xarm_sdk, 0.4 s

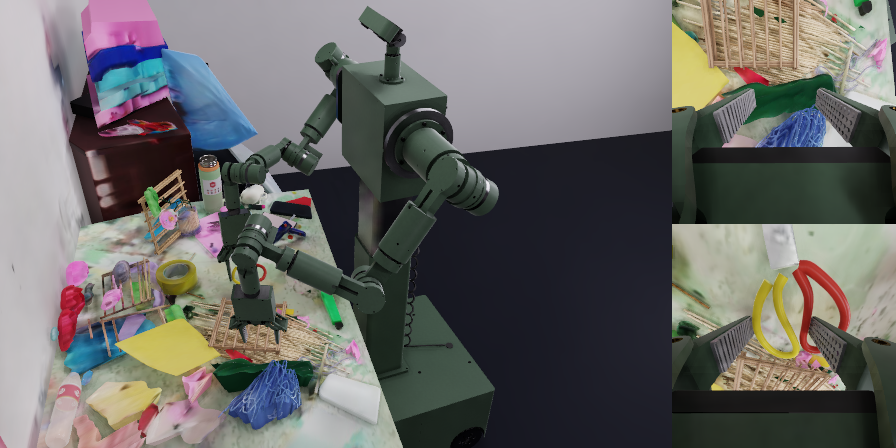R 497 -67 67, 1 17 -99, -100 5 0, 68. L 528 306 151, -10 -24 -96, -92 39 0, 74. Base. Head 0 52. Camera 745 1442 1288, -29 -77 -56, -94 35 0
right.set_servo_cartesian([497.4, -66.7, 67.1, 180.0, 9.5, -93.0])
right.set_gripper_position(674)
left.set_servo_cartesian([527.9, 306.5, 151.3, -180.0, -15.4, -113.1])
left.set_gripper_position(740)
base.move(0.0, 0.0, 0.0)
head.move(0.0, 51.9)

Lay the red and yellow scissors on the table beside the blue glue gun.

right.set_servo_cartesian([469.9, -79.4, 91.6, 180.0, 9.9, -87.8])
right.set_gripper_position(499)
left.set_servo_cartesian([528.1, 306.5, 151.3, -180.1, -15.4, -113.0])
left.set_gripper_position(758)
head.move(0.0, 51.8)
